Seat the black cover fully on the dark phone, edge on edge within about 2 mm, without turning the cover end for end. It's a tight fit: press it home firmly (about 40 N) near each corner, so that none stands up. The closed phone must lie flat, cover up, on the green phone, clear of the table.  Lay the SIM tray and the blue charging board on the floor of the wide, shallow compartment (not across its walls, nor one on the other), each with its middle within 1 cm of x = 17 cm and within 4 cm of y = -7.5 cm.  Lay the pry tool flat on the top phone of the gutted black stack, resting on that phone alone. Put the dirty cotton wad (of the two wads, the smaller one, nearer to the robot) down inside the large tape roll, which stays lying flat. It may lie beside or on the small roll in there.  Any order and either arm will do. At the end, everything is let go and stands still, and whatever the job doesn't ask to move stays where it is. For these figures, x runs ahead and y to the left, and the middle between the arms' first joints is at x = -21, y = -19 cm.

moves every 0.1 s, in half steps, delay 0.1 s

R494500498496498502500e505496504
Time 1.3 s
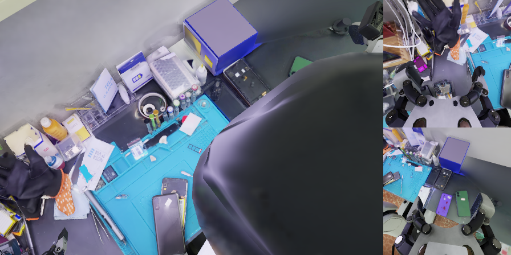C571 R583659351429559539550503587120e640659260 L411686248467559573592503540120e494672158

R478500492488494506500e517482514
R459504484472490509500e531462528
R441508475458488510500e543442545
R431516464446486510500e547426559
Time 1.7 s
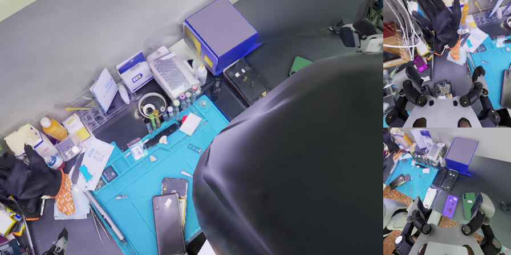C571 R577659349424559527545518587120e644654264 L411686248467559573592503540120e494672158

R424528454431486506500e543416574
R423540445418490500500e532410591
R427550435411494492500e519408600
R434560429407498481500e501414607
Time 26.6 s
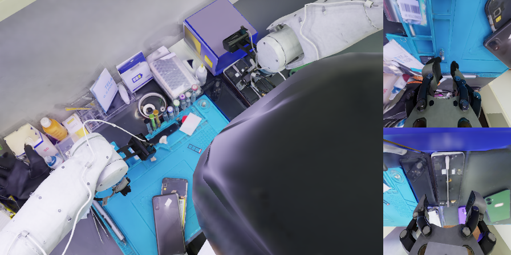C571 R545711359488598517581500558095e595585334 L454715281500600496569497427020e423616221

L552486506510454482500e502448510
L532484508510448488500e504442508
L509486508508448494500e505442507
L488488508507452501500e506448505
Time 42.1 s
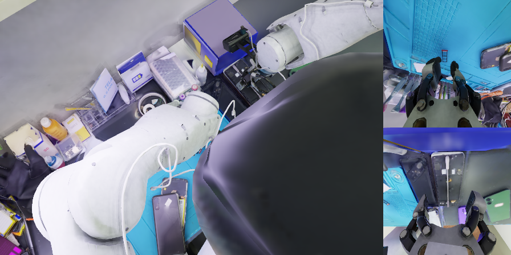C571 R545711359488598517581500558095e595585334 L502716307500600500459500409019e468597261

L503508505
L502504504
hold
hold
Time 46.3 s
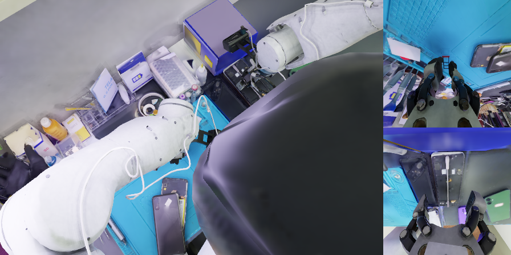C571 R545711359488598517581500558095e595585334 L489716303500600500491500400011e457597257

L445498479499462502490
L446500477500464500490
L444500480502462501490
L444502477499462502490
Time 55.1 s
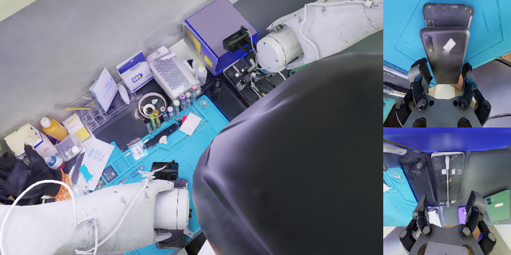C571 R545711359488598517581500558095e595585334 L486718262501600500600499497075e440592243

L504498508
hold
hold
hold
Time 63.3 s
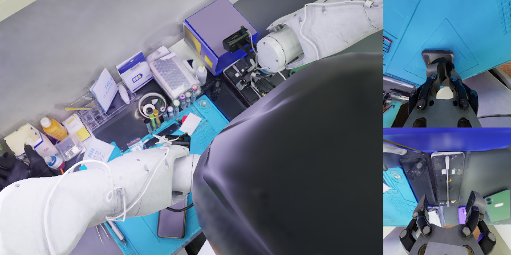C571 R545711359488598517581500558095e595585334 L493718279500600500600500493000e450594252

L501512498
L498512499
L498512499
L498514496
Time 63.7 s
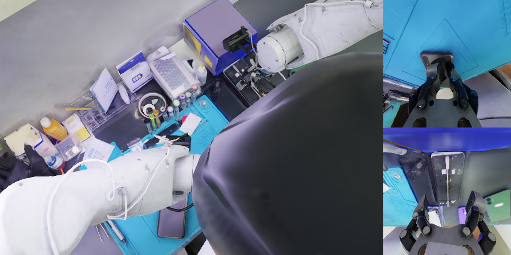C571 R545711359488598517581500558095e595585334 L493720279500600500600500493000e450595252

L498512496
L498510496
L498510496
L498510496
L498510496
L498508496
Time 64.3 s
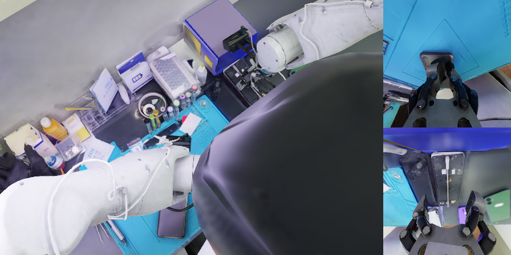C571 R545711359488598517581500558095e595585334 L493720279501600500600499493000e450596252

L497508497
L497508497
L497506495
L498504496
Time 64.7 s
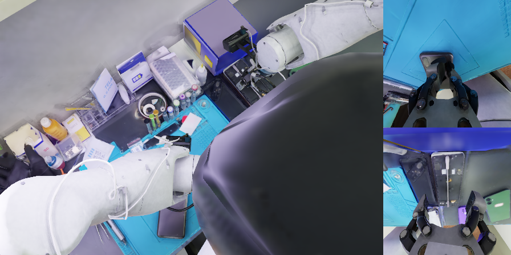C571 R545711359488598517581500558095e595585334 L493721279501600500600499493000e450596252

L497504497
L497504497
L498506496
L498506496
L498504496
L498504496
L497504497
L497494497
L497484500
L497484472
L495490442
L496494435
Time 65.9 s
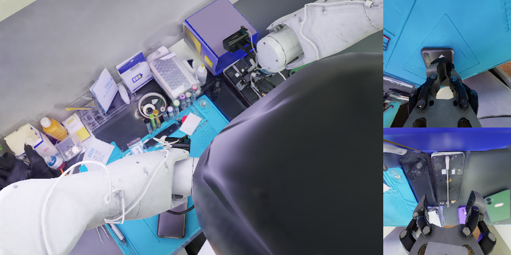C571 R545711359488598517581500558095e595585334 L493718276500600500600500493000e448594251

L495496437
L494498431
L495500439
L497504441e495494493
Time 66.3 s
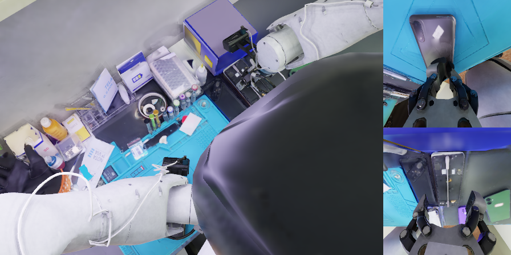C571 R545711359488598517581500558095e595585334 L492718263500600500600500493000e444593247

L495506434e497496495
L494506438
L495510468
L499514492
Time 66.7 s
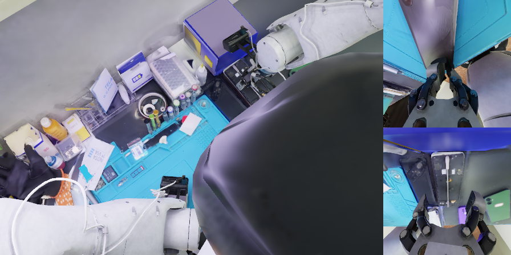C571 R545711359488598517581500558095e595585334 L491719252500600500600500493000e442592246

L501514498
L500512500e517500514
L500514497e519498515
L498516496
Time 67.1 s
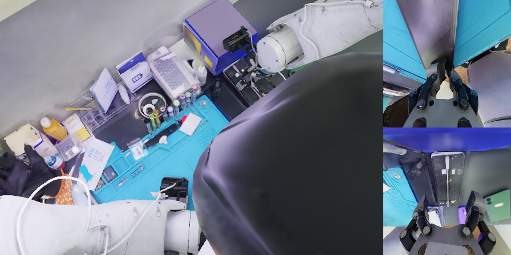C571 R545711359488598517581500558095e595585334 L491719251500600500600500493000e443593246

L498514496
L498512496
L498500499
L499488502
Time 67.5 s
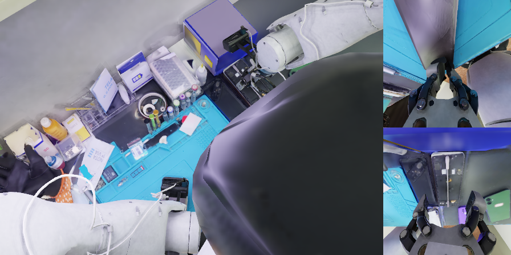C571 R545711359488598517581500558095e595585334 L491720251500600500600500493000e444592247

L469488503e503468490
L441494506e495460481
L428498506
L458506504
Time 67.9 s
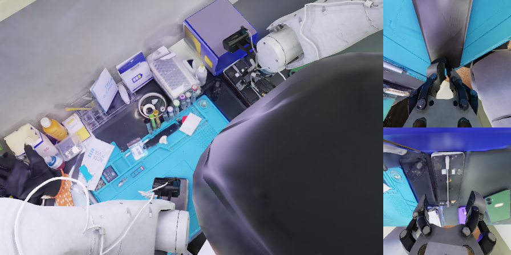C571 R545711359488598517581500558096e595585334 L485719251501600500600499492000e444587245

L486514501
L498514499
L500510497
L500510497
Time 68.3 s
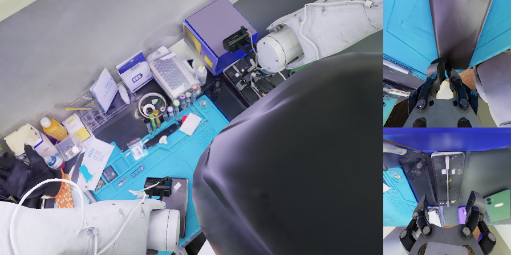C571 R545711359488598517581500558096e595585334 L481720252500600500600500493000e443587244

L500510497
L500508497
L500508497
L500496497
L500486500
L503484531
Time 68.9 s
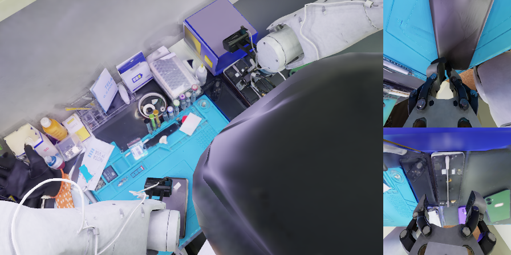C571 R545711359488598517581500558096e595585334 L481720252500600500600500493000e443587244

L504488562
L502492564
L502496561
L505500566
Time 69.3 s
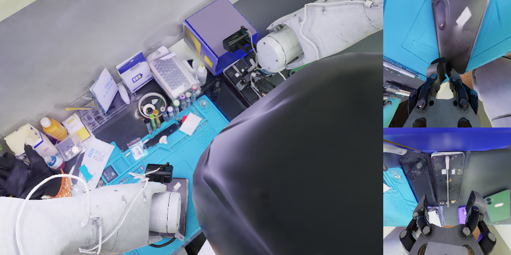C571 R545711359488598517581500558096e595585334 L482718261500600499600500493000e446585246

L504500565
L506502559
L504504555
L504506552
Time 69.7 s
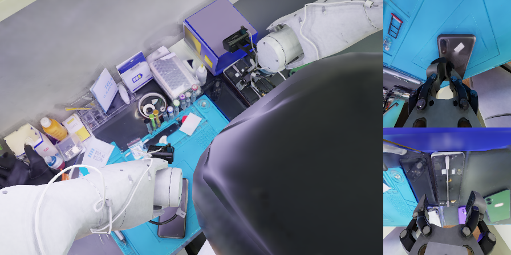C571 R545711359488598517581500558096e595585334 L482718273500600500600500493000e449586249

L503506541
L504510521
L503514505
L501514498
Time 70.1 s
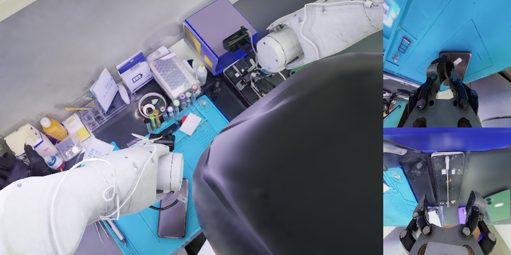C571 R545711359488598517581500558096e595585334 L483719280500600500600500493000e451588251

L498510499
L498508499
L500508497
L498506499
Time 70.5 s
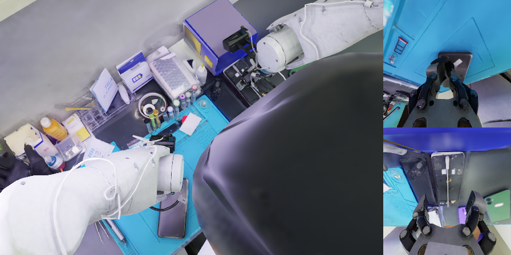C571 R545711359488598517581500558096e595585334 L483721279500600500600500493000e451590252

L498506499
L499490502
L500476503
L500478503
L500492503
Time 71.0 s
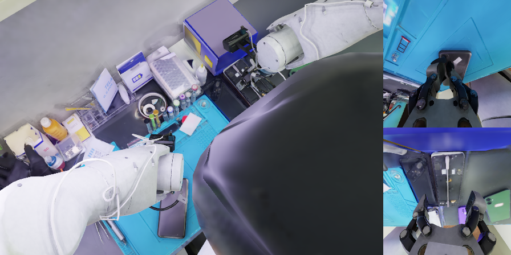C571 R545711359488598517581500558096e595585334 L483719280500600500600500493000e452588251

hold
hold
L480488486
L461476476
L443470469
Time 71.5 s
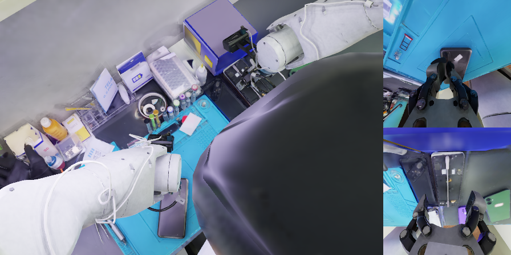C571 R545711359488598517581500558096e595585334 L481716278501600500600499493000e450585249

L441468468
L444470470
L444470470
L441468468
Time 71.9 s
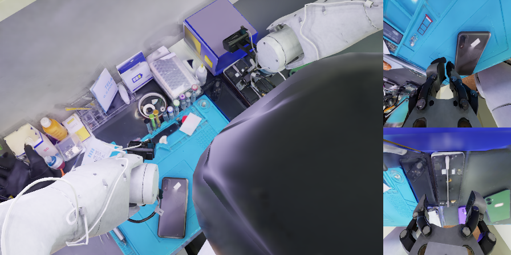C571 R545711359488598517581500558096e595585334 L470710272501600500600499493000e445578241

L446470469
L447470470
L444466467
L446466471
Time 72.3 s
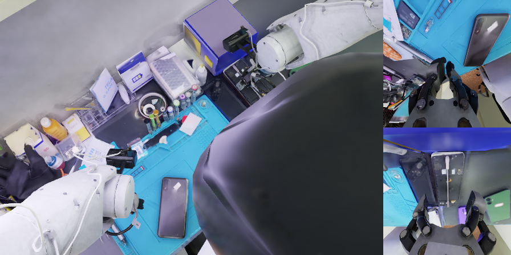C571 R545711359488598517581500558096e595585334 L459704266501600500600499493000e442571231

L438458468
L431448462
L437446467
L449450474
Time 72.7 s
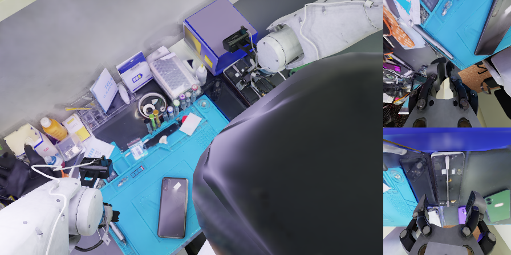C571 R545711359488598517581500558096e595585334 L447695259501600500600499492000e440564220

L472472487
L490492497e508490496
Le508496506
hold
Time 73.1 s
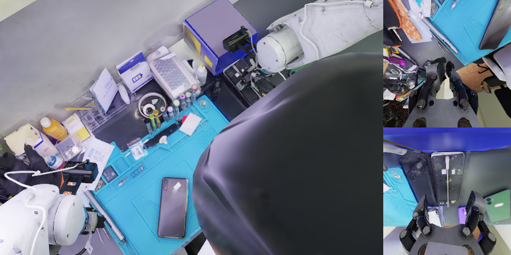C571 R545711359488598517581500558096e595585334 L442690257500600500600500493000e441560214

hold
hold
R489498491500494500500e494500501
R457494470496474499500e473496501
R421490436491446495500e443492503
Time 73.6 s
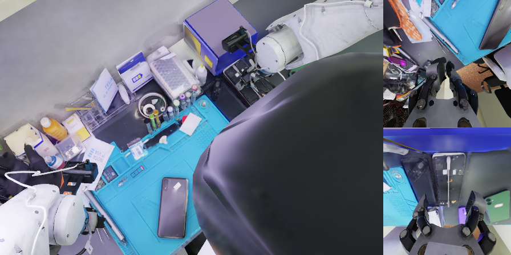C571 R543711357488598516578500562096e593584334 L442690256500600500600500493000e442560214

R397486401489422488500e418492500
R394488370488404483500e399496498
R405490348488390477500e385502489
R425492339493382471500e377510483
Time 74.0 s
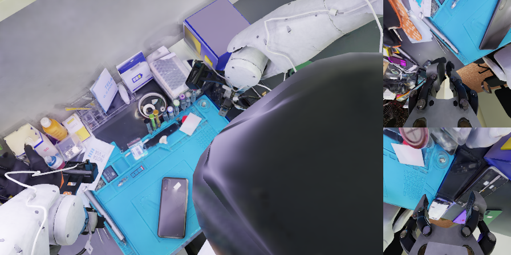C571 R524708336493600501529501596096e577583333 L442690256500600500600500493000e442560214

R441492344500380472500e378518473
R453492358504384473500e386524466
R458488378510396478500e397528462
R457486401511412486500e417528463
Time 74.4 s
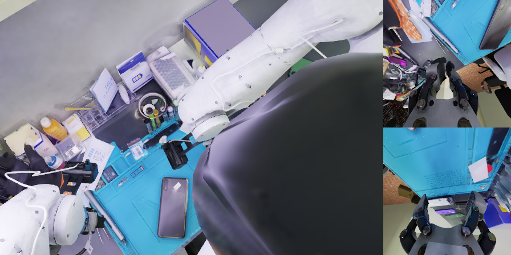C571 R513705308513599507448501585096e554586328 L442690256500600500600500493000e442560214

R464488424509432492500e440522469
R477494453505460497500e464516481
R492498478501486498500e486506491
R501500493
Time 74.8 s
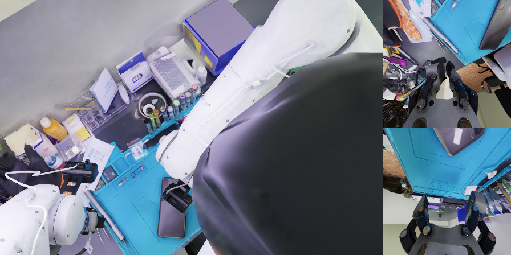C571 R507703296513597518419500558096e543590323 L442690256500600500600500493000e442560214

hold
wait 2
R483510486496490502500e489508494
R445530450488468508500e464524481
R411550404479444514500e441546465
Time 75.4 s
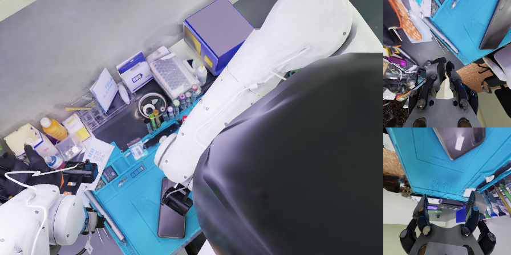C571 R504705293511598517414500552096e540592321 L442690256500600500600500493000e442560214

R410558370473432511500e431558452
R432552368475438505500e438556450
R460532406483460502500e459540462
R484514459492486501500e483518483
